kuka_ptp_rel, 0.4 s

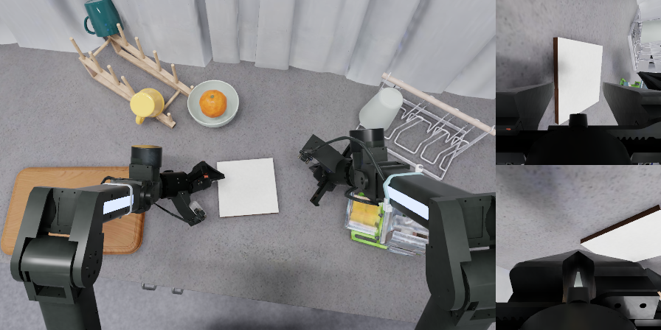R joints 3 118 61 -4 -25 -43, 425 -162 95, 38 44 -81, -78 62 -3, 0. L joints -5 129 64 7 46 151, 420 79 60, 25 -75 -61, 5 -62 78, 67. Camera 141 -2 886, 36 -1 -93, -4 -100 -1

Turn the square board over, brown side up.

R: PTP_REL {A1 -0.06, A2 -0.08, A3 -0.45, A4 0.73, A5 0.05, A6 0.12}
L: PTP_REL {A1 3.19, A2 -6.93, A3 8.71, A4 -28.49, A5 -9.25, A6 9.56}
L: GRIP(5.1)
